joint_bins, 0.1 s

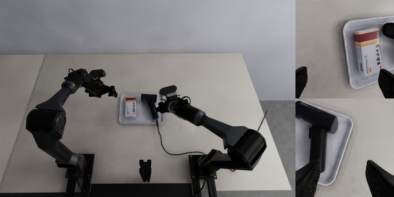R joints 41 82 -46 -24 34 41, 282 -128 145, 50 16 -85, 29 -96 0, 61. L joints -7 100 -67 -25 56 14, 339 188 140, 12 -36 -93, -16 -93 34, 95. Camera -116 -29 956, 47 0 -88, 0 -100 0

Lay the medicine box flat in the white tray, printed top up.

128 128 128 128 128 128 159 128 128 128 128 128 128 243
